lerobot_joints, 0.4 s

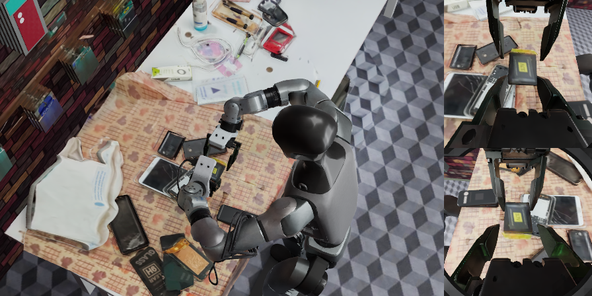R joints -67 -46 53 6 30 24 57, 287 -16 84, -3 70 -71, 100 4 -1, 65. L joints -76 62 -81 2 -56 11 -40, 282 31 77, 4 -76 -64, -100 -7 2, 48. Camera -142 765 1684, 24 -45 -86, -88 -47 0
{"right_j1.pos": -66.6, "right_j2.pos": -46.3, "right_j3.pos": 52.7, "right_j4.pos": 5.8, "right_j5.pos": 30.2, "right_j6.pos": 23.8, "right_j7.pos": 57.4, "right_grip.pos": 79, "left_j1.pos": -76.5, "left_j2.pos": 61.9, "left_j3.pos": -80.5, "left_j4.pos": 2.3, "left_j5.pos": -55.7, "left_j6.pos": 11.1, "left_j7.pos": -40.4, "left_grip.pos": 58}

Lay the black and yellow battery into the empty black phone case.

{"right_j1.pos": -64.6, "right_j2.pos": -50.5, "right_j3.pos": 51.9, "right_j4.pos": 7.5, "right_j5.pos": 30.3, "right_j6.pos": 18.6, "right_j7.pos": 60.6, "right_grip.pos": 79, "left_j1.pos": -74.4, "left_j2.pos": 67.8, "left_j3.pos": -80.3, "left_j4.pos": 2.8, "left_j5.pos": -55.1, "left_j6.pos": 7.0, "left_j7.pos": -43.4, "left_grip.pos": 44}
